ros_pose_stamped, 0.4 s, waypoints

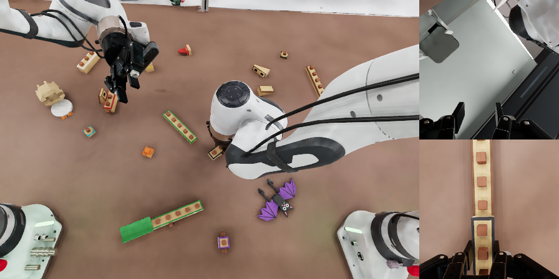R 274 -61 35, 2 0 -100, -77 -64 -1, 32. L 301 179 333, -93 -36 12, 34 -67 66, 46. Camera 5 1 790, 37 -2 -93, 2 -100 3
right_pose: {position: {x: 0.2740, y: -0.0606, z: 0.0348}, orientation: {x: -0.906, y: 0.424, z: -0.010, w: 0.003}}
right_gripper: {position: 0.0315}
left_pose: {position: {x: 0.3008, y: 0.1787, z: 0.3332}, orientation: {x: 0.652, y: -0.118, z: -0.639, w: 0.390}}
left_gripper: {position: 0.0462}

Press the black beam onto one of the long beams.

right_pose: {position: {x: 0.2810, y: -0.0442, z: 0.1012}, orientation: {x: -0.963, y: 0.269, z: -0.006, w: -0.002}}
right_gripper: {position: 0.0002}
left_pose: {position: {x: 0.3329, y: 0.2829, z: 0.3325}, orientation: {x: 0.662, y: -0.124, z: -0.635, w: 0.379}}
left_gripper: {position: 0.0468}
